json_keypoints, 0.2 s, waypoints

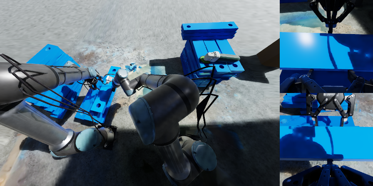R 430 330 211, 6 50 -87, 99 -12 0, 0. L 448 463 197, -7 -50 -86, -99 13 1, 88. Camera 73 -3 940, 41 9 -91, 11 -99 -5
{"right": {"points": [422.9, 270.7, 314.4, 420.1, 331.7, 210.6, 440.0, 329.3, 210.6]}, "left": {"points": [456.4, 522.6, 301.1, 394.4, 469.7, 198.0, 501.1, 456.1, 196.9]}}

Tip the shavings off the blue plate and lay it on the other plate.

{"right": {"points": [406.8, 291.1, 312.5, 404.4, 353.0, 209.3, 424.4, 350.7, 209.4]}, "left": {"points": [439.9, 541.0, 298.6, 378.1, 487.1, 195.8, 484.8, 473.7, 195.0]}}
